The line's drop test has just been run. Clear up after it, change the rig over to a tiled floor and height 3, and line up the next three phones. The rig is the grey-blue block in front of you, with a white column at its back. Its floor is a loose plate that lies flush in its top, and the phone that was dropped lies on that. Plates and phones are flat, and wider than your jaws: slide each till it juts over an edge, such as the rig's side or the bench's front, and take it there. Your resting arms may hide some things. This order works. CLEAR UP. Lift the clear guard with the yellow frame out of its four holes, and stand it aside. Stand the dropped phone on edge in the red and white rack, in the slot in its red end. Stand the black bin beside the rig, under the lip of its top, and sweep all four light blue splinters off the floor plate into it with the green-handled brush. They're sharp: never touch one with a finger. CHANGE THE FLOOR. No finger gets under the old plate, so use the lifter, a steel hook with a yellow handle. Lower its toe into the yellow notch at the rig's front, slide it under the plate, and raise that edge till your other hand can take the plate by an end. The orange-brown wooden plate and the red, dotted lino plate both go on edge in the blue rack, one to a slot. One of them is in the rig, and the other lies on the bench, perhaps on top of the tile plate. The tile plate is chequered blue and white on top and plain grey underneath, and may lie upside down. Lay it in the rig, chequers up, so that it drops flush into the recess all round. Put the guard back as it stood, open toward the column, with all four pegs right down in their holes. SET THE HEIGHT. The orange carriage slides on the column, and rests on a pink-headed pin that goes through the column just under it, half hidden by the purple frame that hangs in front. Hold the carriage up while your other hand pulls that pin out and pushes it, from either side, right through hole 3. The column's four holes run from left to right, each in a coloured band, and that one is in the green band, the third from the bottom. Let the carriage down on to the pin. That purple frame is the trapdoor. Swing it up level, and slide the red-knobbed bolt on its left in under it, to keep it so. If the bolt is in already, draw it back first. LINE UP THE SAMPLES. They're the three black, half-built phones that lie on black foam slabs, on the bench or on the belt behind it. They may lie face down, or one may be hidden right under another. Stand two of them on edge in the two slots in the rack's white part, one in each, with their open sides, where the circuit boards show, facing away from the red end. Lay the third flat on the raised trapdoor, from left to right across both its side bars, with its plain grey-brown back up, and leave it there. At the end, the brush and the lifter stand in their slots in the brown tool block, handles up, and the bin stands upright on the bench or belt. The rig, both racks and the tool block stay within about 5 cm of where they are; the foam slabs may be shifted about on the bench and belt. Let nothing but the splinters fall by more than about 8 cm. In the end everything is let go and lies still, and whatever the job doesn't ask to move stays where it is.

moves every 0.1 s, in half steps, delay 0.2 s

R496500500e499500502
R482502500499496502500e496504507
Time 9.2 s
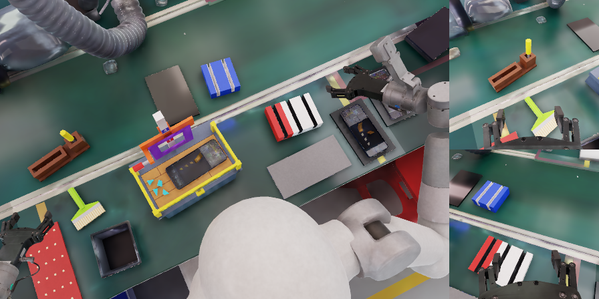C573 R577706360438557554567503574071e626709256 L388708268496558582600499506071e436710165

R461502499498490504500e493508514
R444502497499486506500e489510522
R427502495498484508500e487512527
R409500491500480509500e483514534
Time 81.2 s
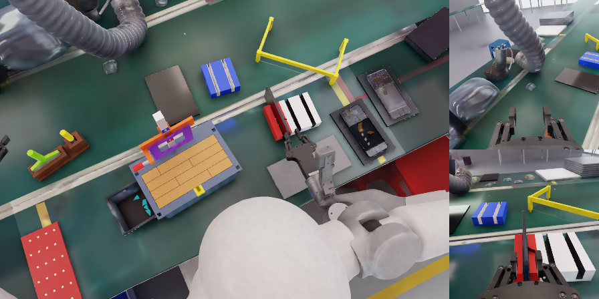C573 R551736332464516592593501536025e639679271 L371687312537523590590516459039e406692205

hold
hold
L501500503e500500500
L509506509498502499500e500500504
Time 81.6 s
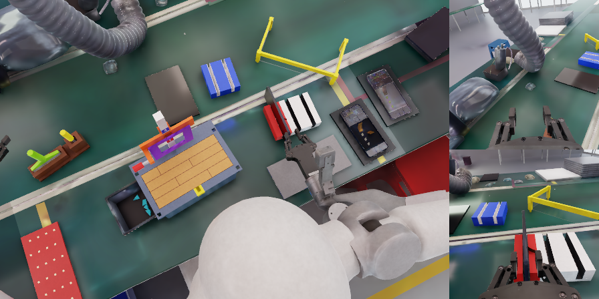C573 R551736332464516592593501536025e639679271 L371688312537524590590516459039e406691204

L520514519495504497500e497498510
L531522528493508496500e497496516
L538526536491510496500e498492523
L547532541487510496500e497490530
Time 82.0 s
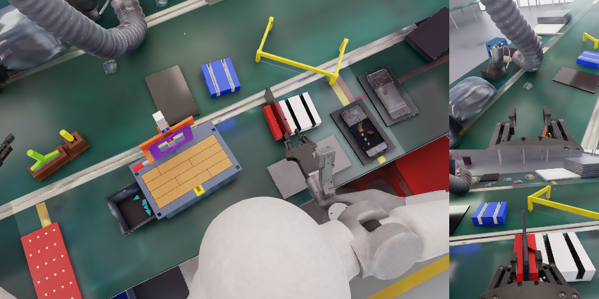C573 R551736332464516592593501536025e639679271 L373689314539525589589514457039e405691205

L554536544484512497500e496488531
L560540547481514498500e495484538
L562542546479514498500e495480542
L563542544478516500500e497476543
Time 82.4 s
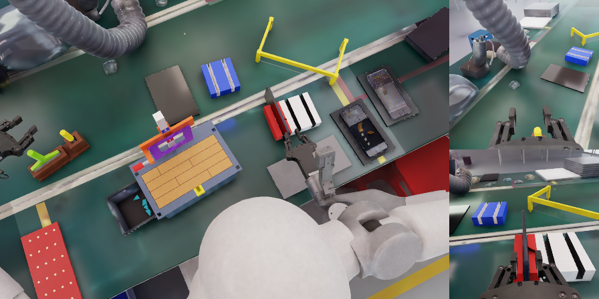C573 R551736332464516592593501536025e639679271 L383696323546533582586507449039e405689211

L563544540476516504500e496470545
L559546535475514506500e497468543
L552546530473512509500e500464542
L545546522472510513500e500460542
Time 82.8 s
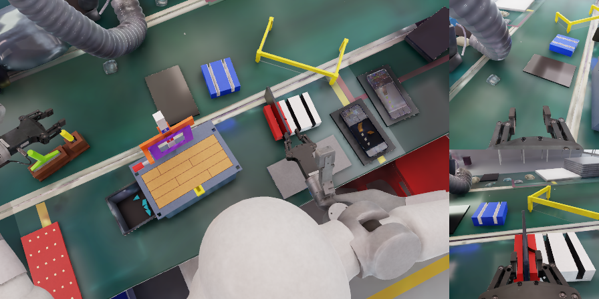C573 R551736332464516592593501536025e639679271 L396706331554546570580499440039e404684219

L535542515471508515500e500456540
L521540508472506517500e503454539
L505534503472506520500e504450538
L493530496474502521500e506448534
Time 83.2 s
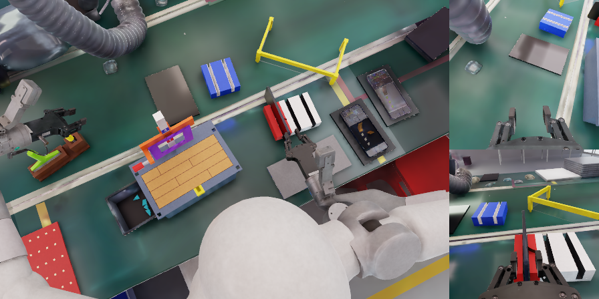C573 R551736332464516592593501536025e639679271 L404715335553564555576493435039e404676227

L482524491475500524500e507448528
L471518486475498524500e508450524
L463510484477496524500e509452522
L458504482480494523500e507454517
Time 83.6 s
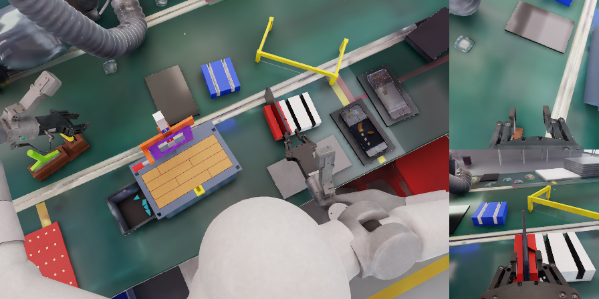C573 R551736332464516592593501536025e639679271 L403722334543580541576492436039e405666234

L454498480482494523500e507458512
L453494482486494520500e508462511
L457492483489494517500e507466508
L465490485491494514500e505472503
